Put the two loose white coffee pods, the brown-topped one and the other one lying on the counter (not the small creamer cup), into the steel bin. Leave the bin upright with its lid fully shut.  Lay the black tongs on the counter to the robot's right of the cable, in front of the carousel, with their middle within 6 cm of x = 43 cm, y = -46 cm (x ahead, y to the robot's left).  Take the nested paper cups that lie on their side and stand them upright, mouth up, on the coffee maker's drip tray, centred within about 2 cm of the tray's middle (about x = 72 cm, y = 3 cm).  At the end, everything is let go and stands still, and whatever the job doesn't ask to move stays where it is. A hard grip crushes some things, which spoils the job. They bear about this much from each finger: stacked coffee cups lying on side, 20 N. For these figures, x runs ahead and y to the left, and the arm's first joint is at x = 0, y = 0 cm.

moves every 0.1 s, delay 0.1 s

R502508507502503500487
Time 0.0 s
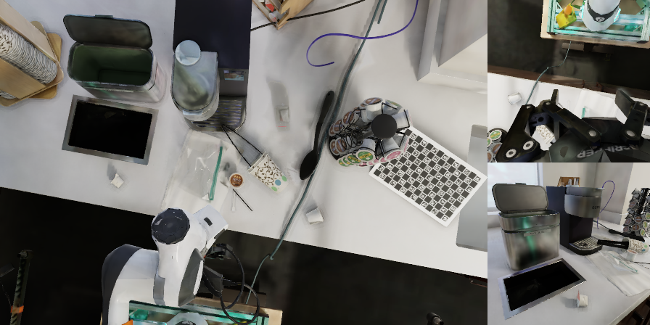C585 R482798219512596475401513503088e458735119

R505516515504506500487
R510532531508512500489
R515546543511517500500
R519558553514522501500
R520565558516525501500
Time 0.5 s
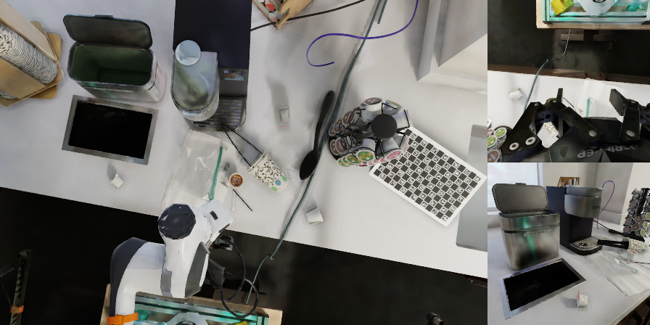C585 R485809229511598484402514517075e458734124

R521568561517527501500
R521568562517527501500
R521568561516527502500
R521567561516526502500
R519564553513522502500
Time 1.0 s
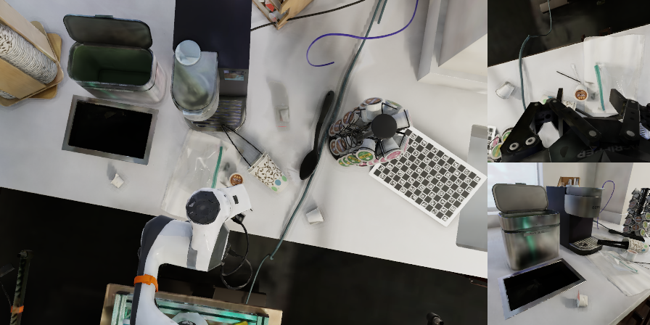C585 R493834252509600503413506549075e461731140

R517560546510518501500
R515558536506512501500
R514556531504508501500
R512548524502505500500
R511540520502503500500
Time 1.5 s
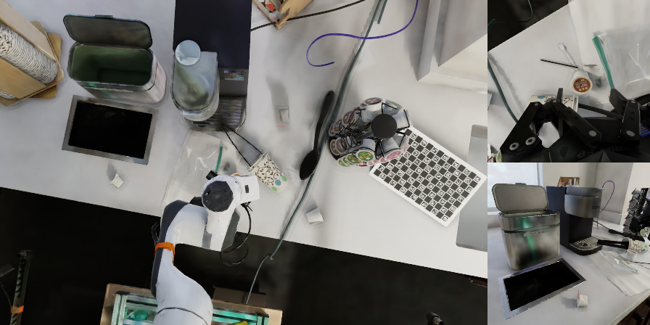C585 R498856264508599510421500561075e467731158

R509524516
R508511512
R506502509
R505497507
R505497505
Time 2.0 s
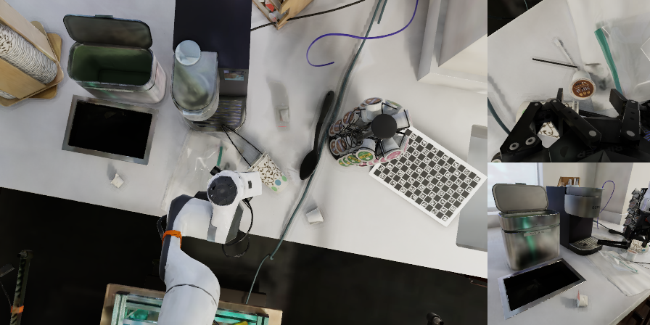C585 R499863267508599510422499562075e469733166

R504498504
R504499503
R502500502
hold
hold
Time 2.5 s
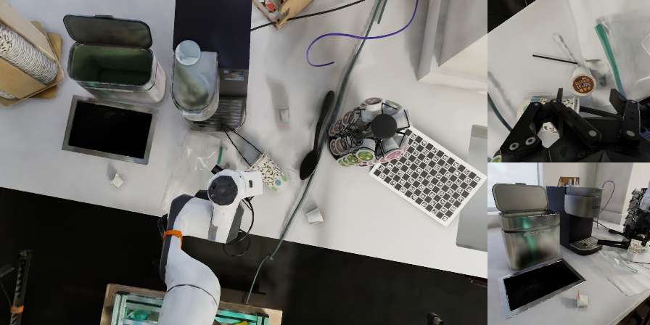C585 R500862268509599511422500563075e469733167

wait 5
R501508500
R501516500
R501526500
R502533500
R502532499
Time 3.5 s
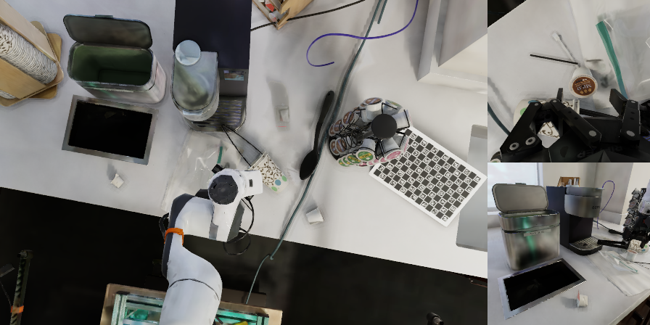C585 R500867269509599511422500563075e471734170

R502528499
R501519499
R501511499
R501504499
R502501499
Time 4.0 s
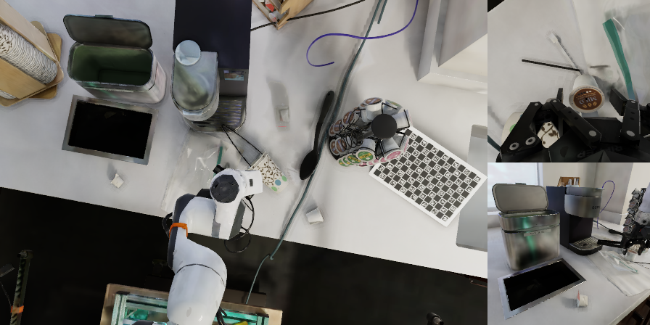C585 R500875269508599511422500563075e473736176

R502499499
R502499498
R502499498500500500460
R502499498500500500460
R501499498500500500460
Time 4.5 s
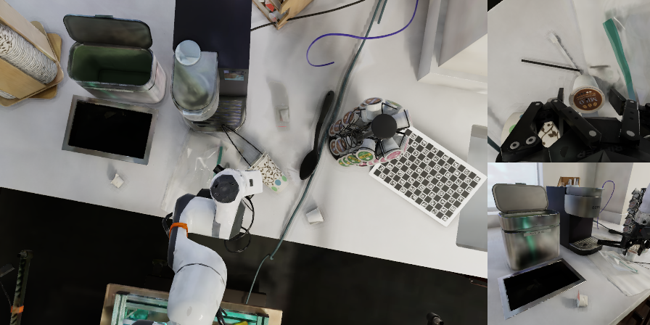C585 R501875269508599511422500563063e473737176

R501499498500500500460
R500499499500500500460
R500499499500500500460
R499499499500499500460
hold
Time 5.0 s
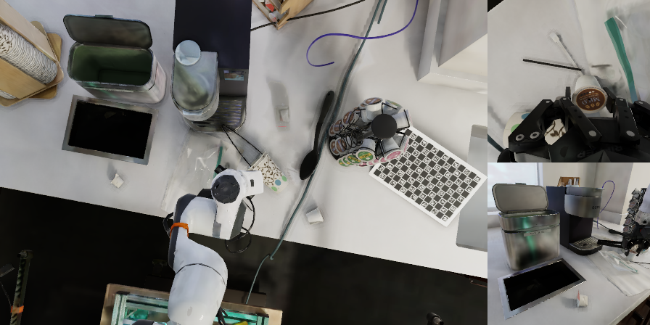C585 R501875269508599511422500563053e473737176

hold
hold
hold
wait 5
R498488497
R497476495
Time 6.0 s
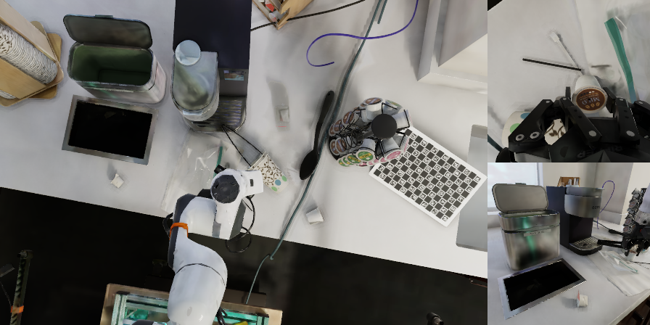C585 R501875269509599511422500562053e472736174

R494451492
R490431487
R476415490499497500490
R464408494499494500490
R446415505500489500490
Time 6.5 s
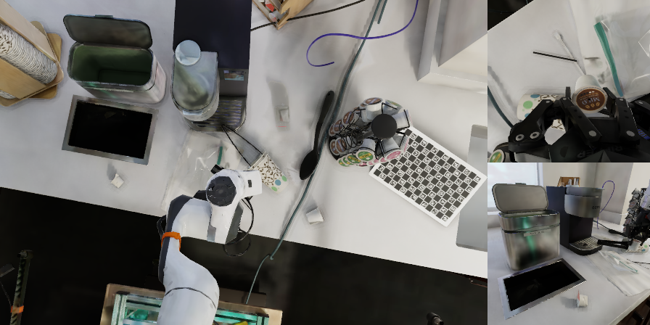C585 R497853269510599513420500560053e467732161

R435424514500485501490
R427437523500482501490
R424445529499480500490
R424450534499479500490
R424452537499479500490
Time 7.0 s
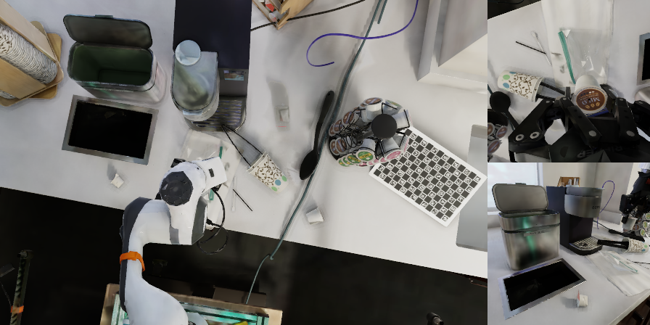C585 R471827276508598519408500540053e461730149

R426455544499480500490
R427459550499481500490
R429466561500483500490
R432472570500485500490
R440481582501488499490
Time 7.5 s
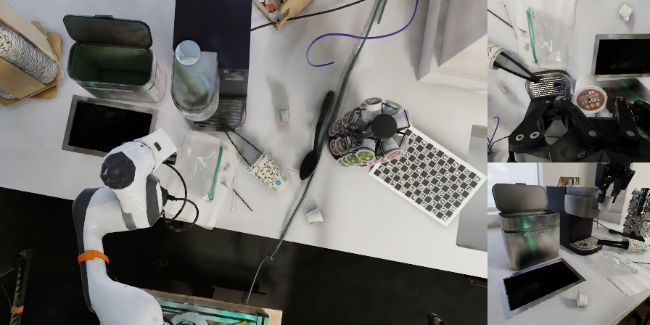C585 R443809291503597526401499516053e460732158

R446489590501491499490
R453499599502496499490
R458506605503499500490
R463510604503502500490
R466512602503503501490
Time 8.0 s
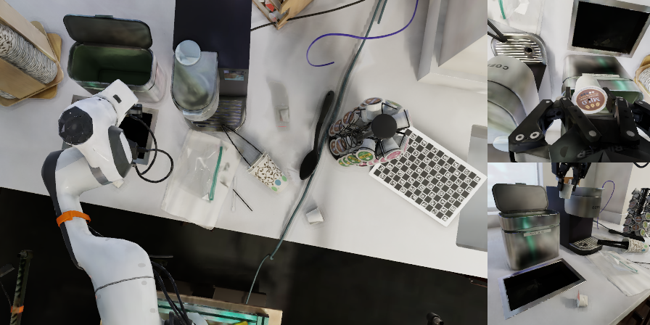C585 R424804321502594533400501505053e458740183

R473511585502504501490
R480510570502504501490
R491508547500505501490
R498505530499505501490
R503504518499505500490
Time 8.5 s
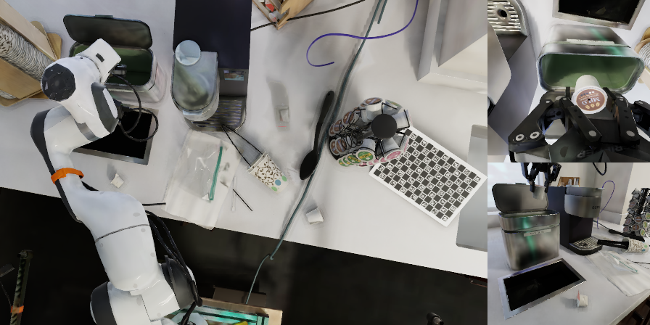C585 R415807341502593537400500504053e453754203

R505503512499504500490
R505504508499504500490
R505506506498504500490
R504505506499504500490
R503502506
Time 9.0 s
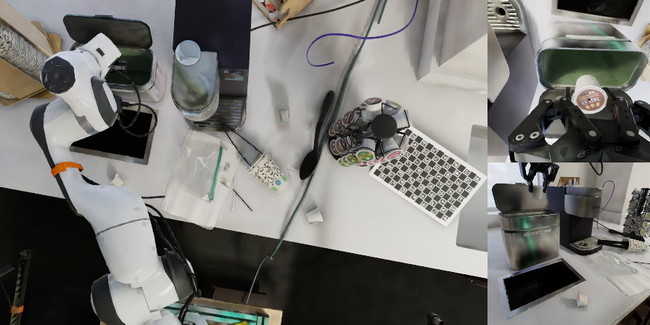C585 R416808343503594535400500507053e452758206

R501499504
R500497502
R500497500
R500498498
R500499498
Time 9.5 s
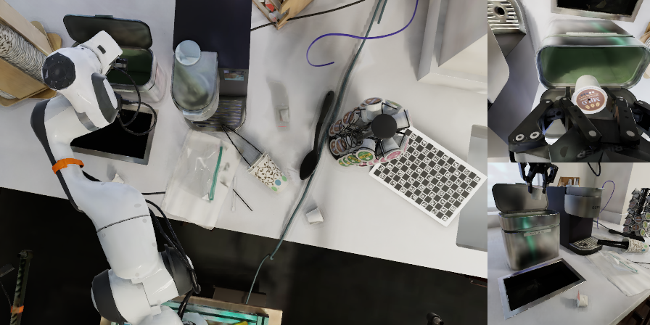C585 R416807345503593536400500509053e452760208

R500500498
R501500498
R501500498
R501500498
R501500498
R501500498
R501500498
R501500498
R500511500499499500490
R500522503498499500490
R499539507497499500490
R498552513496499501490
R497559517496499501490
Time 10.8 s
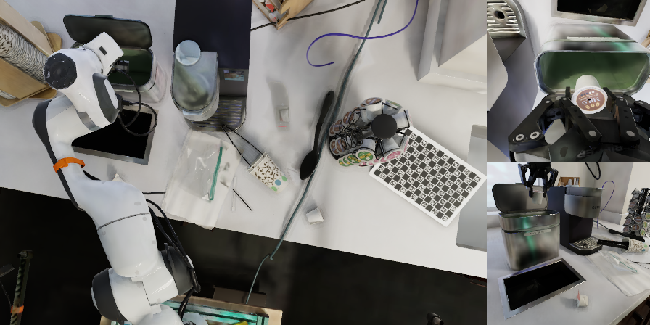C585 R417815344504595532400501509053e452762210

R496560520497499502490
R496554522498498502490
R496549523
R496545523500498502490
R496544522500498502490
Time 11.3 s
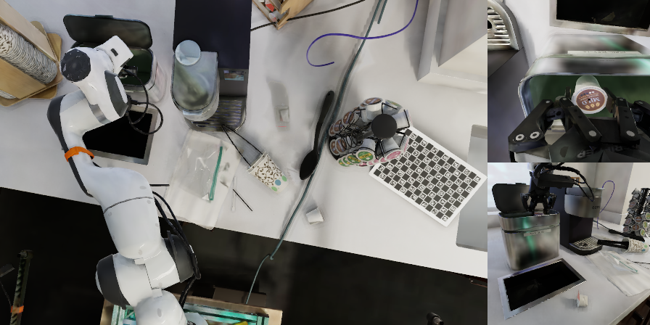C585 R417837346504597525400502509053e451771215

R495544522500498502490
R495545523500498502490
R495540522500498502490
R495534521501498502490
R496523518501498502490
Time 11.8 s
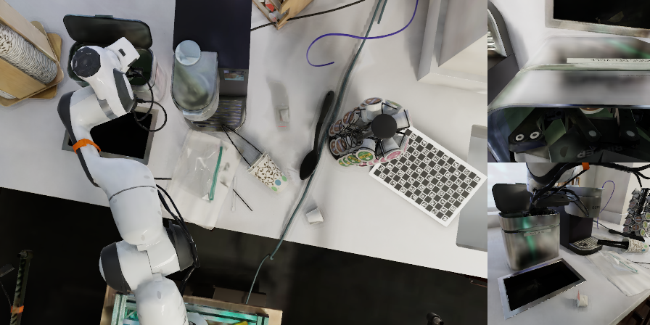C585 R418853349504598521400502509053e450780220

R496514515502498502490
R496506512502498502490
R497502510502498502490
R497501509502498501490
R497501509501498501490
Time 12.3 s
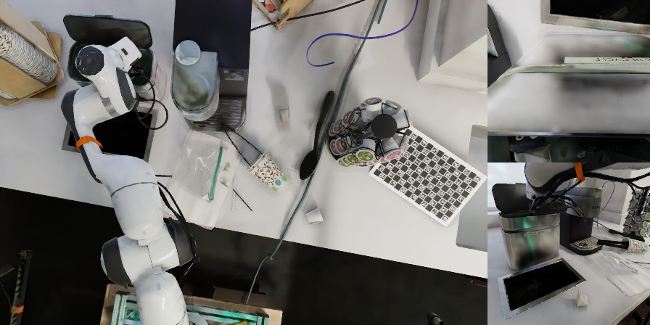C585 R417856351503598521400501509053e449786222

R497502508501498501514
R497503508501498501510
R498503506501498501510
R498502504500499502505
R498500502
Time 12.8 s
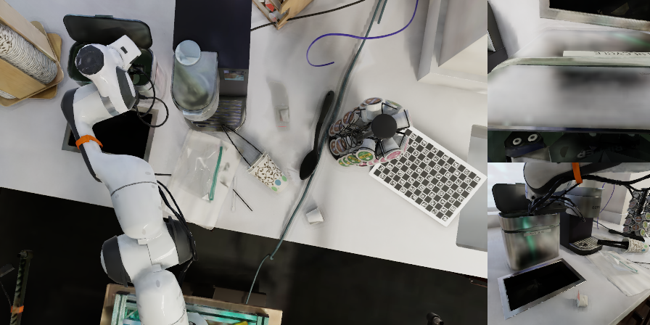C585 R417856353503597522400501507064e448788223

hold
hold
R500499498
R500500498
R501500498
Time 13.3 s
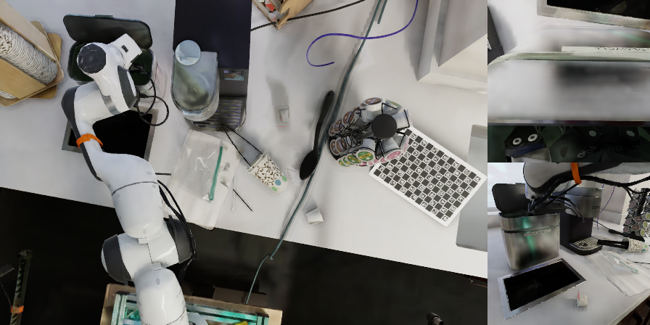C585 R416856353501598522400500507064e448789223

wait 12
R500487497501500500500
R500476496502500500500
R500459493504500499500
R500446491505500500500
R500439489506501500500
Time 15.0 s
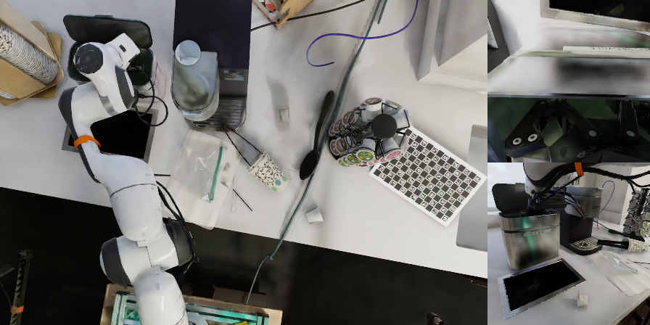C585 R416847352502597524400500506064e449782220

R500436487506501500500
R499435486506501500500
R498435486506501500500
R504444466503501500500
R510453447
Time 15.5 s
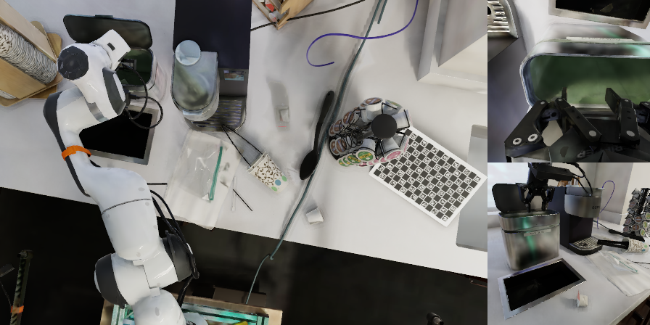C585 R416822348502595531400501506064e452765211

R519471425497502501500
R524484410495501501500
R529496402495502501500
R532506396495502500500
R540516398495504500500
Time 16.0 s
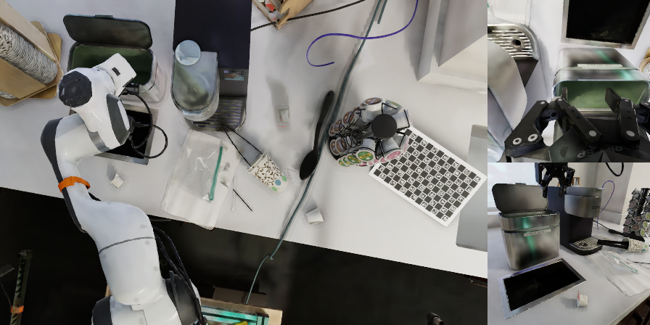C585 R426811321502597525400499510064e457744190

R547520403496505500500
R558519417498509500500
R566515429500512501500
R573514442502515501500
R576515452503516501500
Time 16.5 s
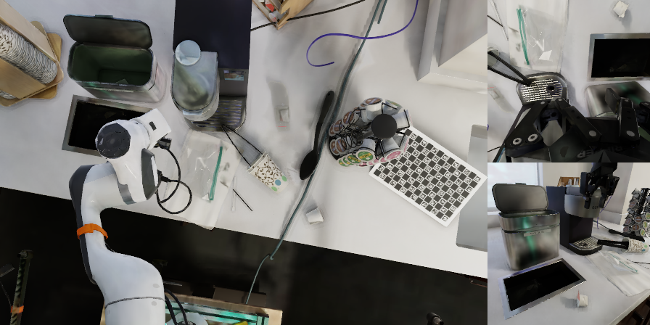C585 R449819290504599515403500525064e461732164

R576515459503517500500
R575515464503518500500
R574515467503518500500
R574514469503519500500
R575513470503520500500
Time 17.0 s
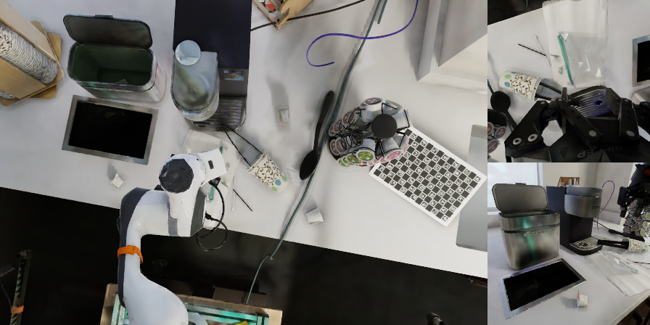C585 R482827271506599511413500549064e463730150

R576512472503520500500
R577512473503520499500
R578512474503520499500
R580513475502520498500
R582513475501520497500
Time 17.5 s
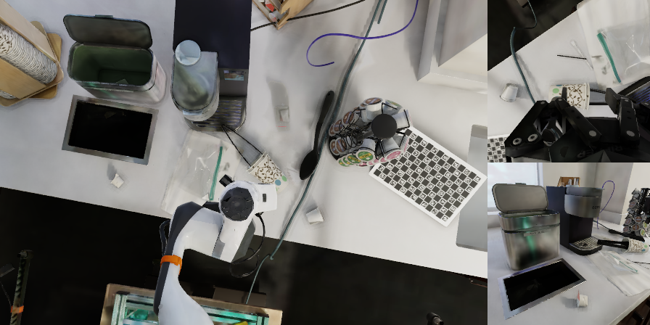C585 R512835255505600508429498571064e465730146

R584513476501520497500
R587514477500520496500
R585521481499518496500
R583526485499516495500
R571534494498512495500
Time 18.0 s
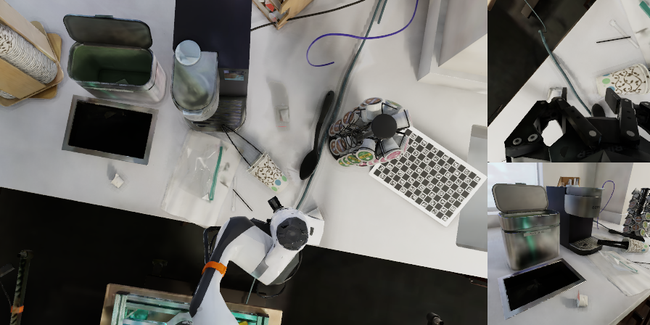C585 R540842239505600506451497587064e469731149

R562541502498508495500
R551548510499503495500
R544553515499500495500
R536548518500498496500
R532542518500497497500
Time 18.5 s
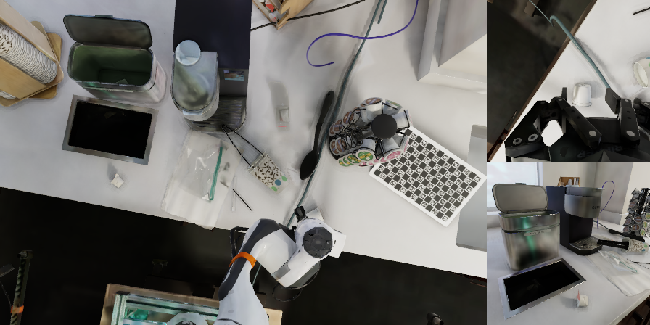C585 R554860234507600504460499592064e477733159

R526525519500497497500
R522511520501496496500
R518501521501496496500
R515497520502496496500
R514496519502496497500
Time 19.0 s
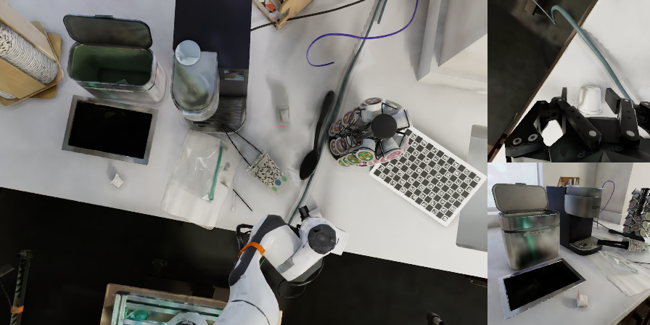C585 R557867234507600503460500592064e482735166

R513497519502496497500
R511499516501497497500
R507501512
R504503507
R502502502
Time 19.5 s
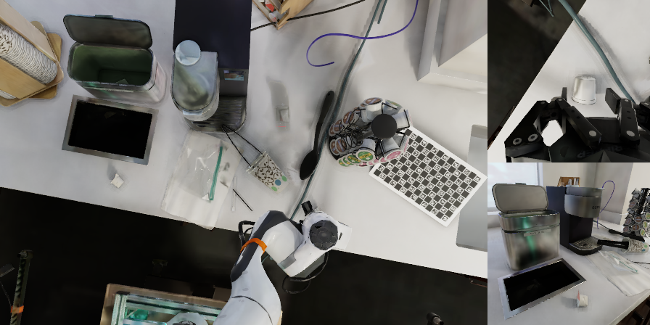C585 R560866239509599505457500590064e483736168

hold
R500499498
R500498498
R499498498
R499498498
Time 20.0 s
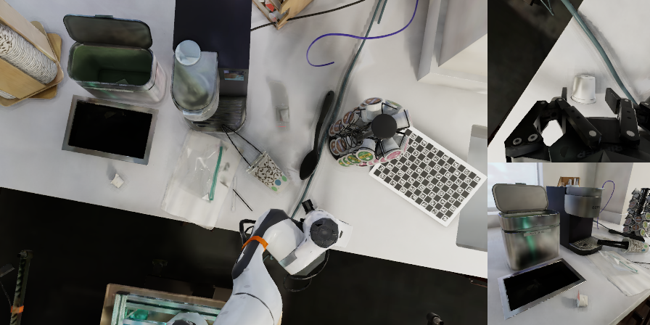C585 R561867239509599504457500590064e483736169

R499498499
R499498499
R498498499
R498498499
R499503501500504500500
R500509503500507500500
R501519504500507500500
R502530505500506500500
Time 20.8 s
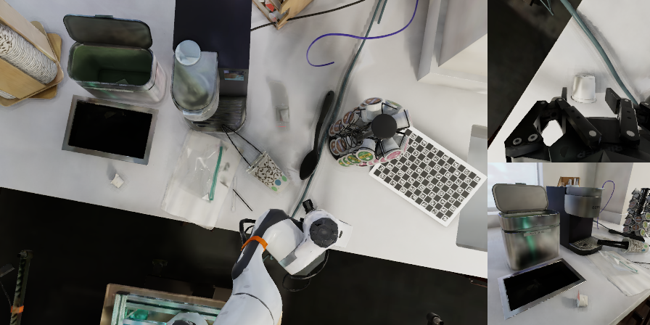C585 R561867239510599504460500591064e484737170

R503534504500505501500
R502535503500504501500
R502527503500504501500
R502519504500503501500
R501512504501503501500
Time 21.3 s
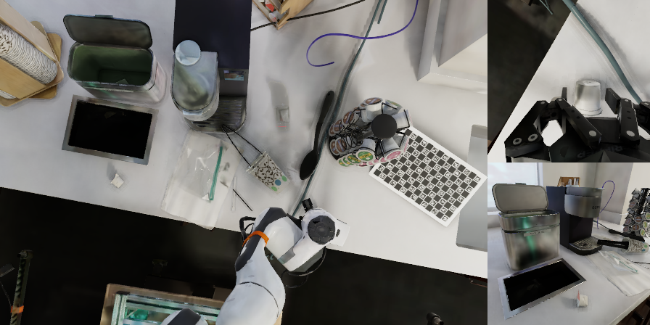C585 R561876239510599503461501592064e487739174

R501508505501503501500
R501506505501503501500
R501506505501503501500
R501506505501503501460
R501506504501503501460
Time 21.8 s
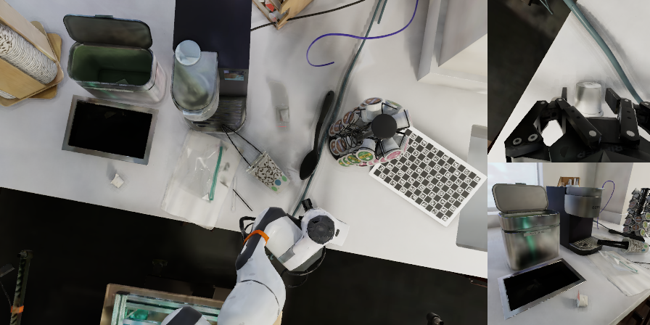C585 R561877239510599503462501592061e487740175

R501505504501502501460
R502504503500501501460
R501502502500501500460
R500502500500500500460
R499502499499500500460
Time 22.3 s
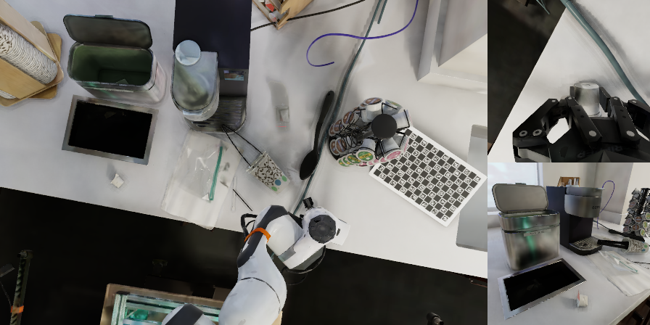C585 R562877240510599504463500593041e487740176

R499502499
R499502499
R499502499
R499502499
R499502499
R499502499
R499502499
R499502499
R499502499
R499502499
R499502499
R499502499
R499502499
R499502499
R499502499
R499502499
R499502499
R498491499
R497480500
R495455500
R492430500
R478410505501496500490
R465400508502493500490
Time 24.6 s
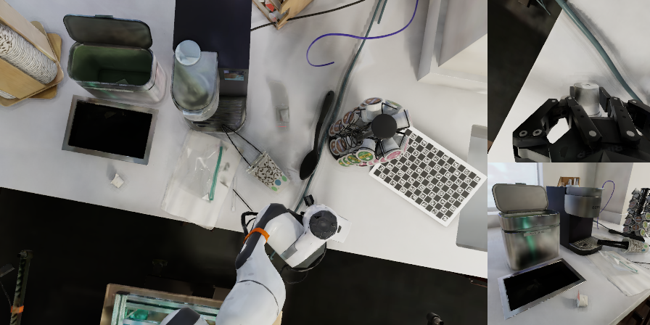C585 R561867243510599503463501593041e484738172

R443413515502488500490
R426429520502483499490
R415446524502480499490
R411457524502479498490
R412462523502479498490
